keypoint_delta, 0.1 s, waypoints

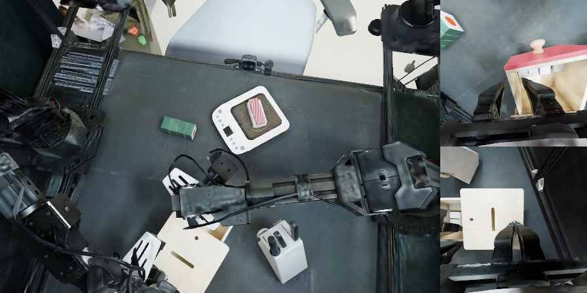R -118 624 -97, 42 88 -24, -51 1 -86, 0. L -62 688 76, -2 99 14, 73 11 -67, 34. Camera 745, 0 96 30, 100 0 0

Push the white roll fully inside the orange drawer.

R499507500497503505497503505 L503500504504501496498500503
